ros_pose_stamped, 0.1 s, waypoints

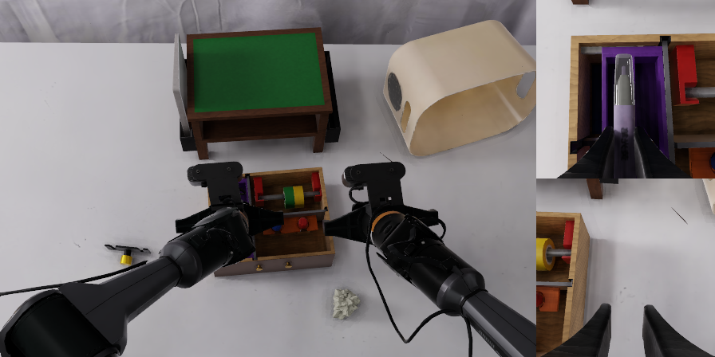R 359 -143 130, 57 6 -82, 12 -99 0, 22. L 373 75 76, 50 4 -86, 9 -100 1, 13. Camera -9 8 972, 45 1 -89, 2 -100 0
right_pose: {position: {x: 0.3589, y: -0.1426, z: 0.1299}, orientation: {x: -0.952, y: -0.056, z: -0.300, w: 0.016}}
right_gripper: {position: 0.0217}
left_pose: {position: {x: 0.3729, y: 0.0750, z: 0.0756}, orientation: {x: -0.964, y: -0.046, z: -0.261, w: 0.007}}
left_gripper: {position: 0.0128}

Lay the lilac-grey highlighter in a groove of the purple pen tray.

right_pose: {position: {x: 0.3584, y: -0.1422, z: 0.1295}, orientation: {x: -0.953, y: -0.051, z: -0.298, w: 0.015}}
right_gripper: {position: 0.0224}
left_pose: {position: {x: 0.3709, y: 0.0768, z: 0.0731}, orientation: {x: -0.965, y: -0.047, z: -0.256, w: 0.013}}
left_gripper: {position: 0.0000}
